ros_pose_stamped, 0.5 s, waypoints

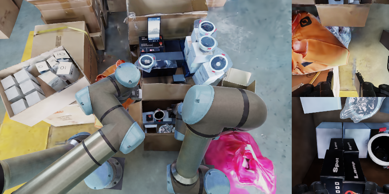R 423 -125 224, 34 2 -94, -8 100 -1, 50. L 303 216 566, 3 29 -96, -99 -12 -7, 38. Camera 49 55 1268, 40 3 -92, 8 -100 1
right_pose: {position: {x: 0.4226, y: -0.1255, z: 0.2245}, orientation: {x: -0.038, y: 0.984, z: 0.004, w: 0.172}}
right_gripper: {position: 0.0495}
left_pose: {position: {x: 0.3035, y: 0.2158, z: 0.5660}, orientation: {x: -0.744, y: 0.651, z: 0.085, w: 0.121}}
left_gripper: {position: 0.0381}

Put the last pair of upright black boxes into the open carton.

right_pose: {position: {x: 0.4234, y: -0.1263, z: 0.2250}, orientation: {x: -0.038, y: 0.985, z: 0.003, w: 0.171}}
right_gripper: {position: 0.0604}
left_pose: {position: {x: 0.3035, y: 0.2157, z: 0.5660}, orientation: {x: -0.744, y: 0.651, z: 0.085, w: 0.121}}
